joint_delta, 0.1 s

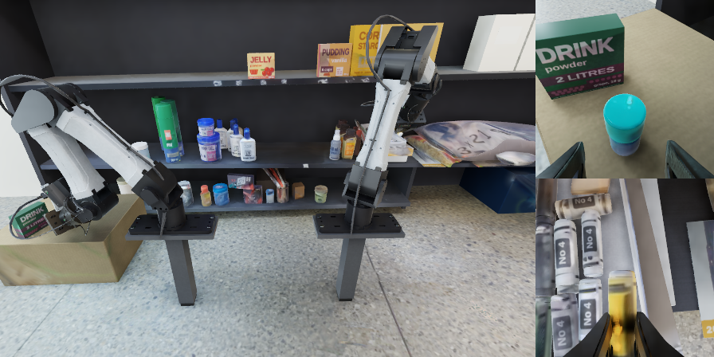R joints -39 107 82 -31 -19 -30, 402 -486 132, 61 -7 -79, -7 -100 4, 16. L joints 81 135 27 80 22 10, 121 606 -44, 49 75 -44, 84 -54 2, 51. Camera -556 -1 439, 89 -1 -46, -1 -100 0

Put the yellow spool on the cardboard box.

R480451442503501503493 L511441484414538547501
